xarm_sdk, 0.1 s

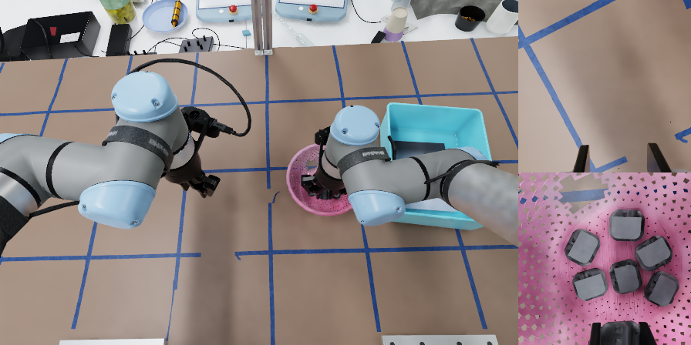R 447 -147 58, -1 2 -100, -8 -100 -1, 29. L 419 153 190, 0 0 -100, -41 -91 0, 42. Camera 167 -10 806, 42 4 -91, -2 -100 -5
right.set_servo_cartesian([446.8, -147.5, 58.0, -179.2, 0.6, -4.7])
right.set_gripper_position(285)
left.set_servo_cartesian([419.2, 153.4, 190.4, -179.8, 0.1, -24.5])
left.set_gripper_position(411)

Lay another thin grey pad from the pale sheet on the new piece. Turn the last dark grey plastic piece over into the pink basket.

right.set_servo_cartesian([445.7, -149.2, 47.3, -180.2, 0.3, -5.4])
right.set_gripper_position(0)
left.set_servo_cartesian([420.3, 153.5, 190.8, -179.8, 0.0, -24.6])
